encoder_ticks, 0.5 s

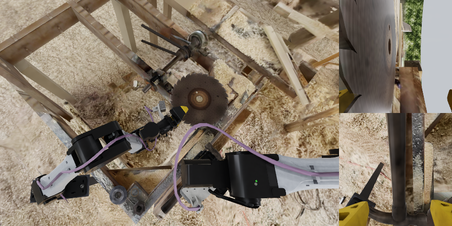R joints 85 88 83 -81 -4 -42, 12 -126 180, -7 7 -100, 79 61 -1, 63. L joints -65 145 64 80 -5 -90, 257 -110 26, 51 -86 -3, 1 -3 100, 94. Camera 55 6 722, 29 -8 -96, -10 -99 5
3018,3045,2987,1123,2004,1565,63,1311,3697,2772,2953,1988,1027,94

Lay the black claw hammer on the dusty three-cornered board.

3020,3034,2983,1123,2004,1572,62,1313,3697,2772,2959,1994,1026,94
